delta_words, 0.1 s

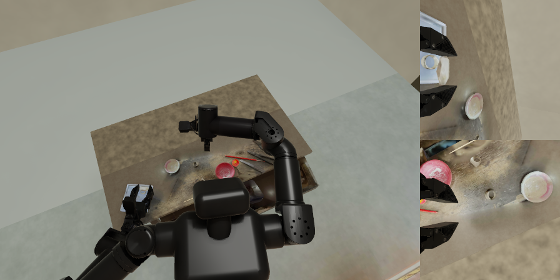R -22 1135 603, 0 100 0, 2 0 100, 35. L -333 1193 403, 4 42 91, 100 0 -4, 53. Camera 1254, -1 87 49, 100 1 0

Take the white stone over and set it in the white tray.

R right 0 open 1 L left 25 down 4 near 17 ccw 1 close 41
